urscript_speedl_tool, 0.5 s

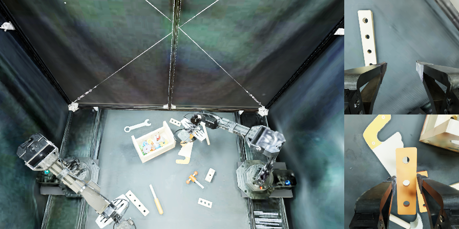R 134 1138 425, -23 95 -21, -70 -1 71, 30. L -202 1120 53, 11 99 -7, -70 3 -71, 42. Camera 1227, 4 89 45, 100 -4 0

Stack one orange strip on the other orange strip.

speedl(in_tool([-0.090, 0.068, 0.016, 0.08, 0.03, -0.25]), a=5) # right
rq_move(255) # right
speedl(in_tool([0.000, 0.000, 0.000, 0.00, 0.00, 0.00]), a=5) # left
rq_move(73) # left
